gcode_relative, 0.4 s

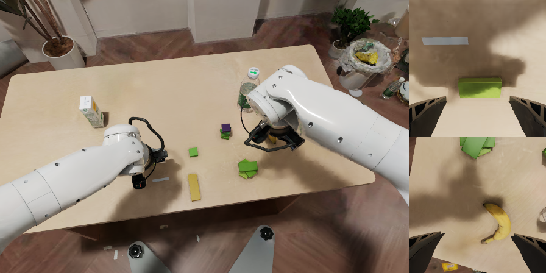R 505 -239 146, 16 -30 -94, 88 48 0, 79. L 512 152 40, 34 1 -94, -5 100 0, 73. Camera 175 13 772, 47 -6 -88, -11 -99 1

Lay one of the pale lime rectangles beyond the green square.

T2 G91 G1 X-0.5 Y1.1 Z-10.8 A0.0 B0.0 C0.5 S72.6
